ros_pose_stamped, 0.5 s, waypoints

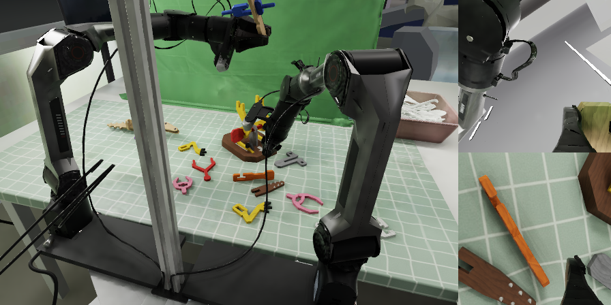R 327 -105 91, 29 26 -92, 96 -13 26, 32. L 300 -77 399, 1 -100 -8, 83 -4 56, 24. Camera -390 -207 531, 81 25 -54, 29 -96 0
right_pose: {position: {x: 0.3270, y: -0.1050, z: 0.0914}, orientation: {x: 0.726, y: 0.658, z: 0.201, w: 0.000}}
right_gripper: {position: 0.0316}
left_pose: {position: {x: 0.3000, y: -0.0769, z: 0.3989}, orientation: {x: 0.646, y: 0.347, z: -0.317, w: 0.602}}
left_gripper: {position: 0.0239}

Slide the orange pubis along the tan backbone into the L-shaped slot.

right_pose: {position: {x: 0.2908, y: -0.0871, z: 0.0629}, orientation: {x: 0.556, y: 0.813, z: 0.103, w: -0.143}}
left_pose: {position: {x: 0.3001, y: -0.0768, z: 0.3987}, orientation: {x: 0.646, y: 0.347, z: -0.317, w: 0.602}}
left_gripper: {position: 0.0000}
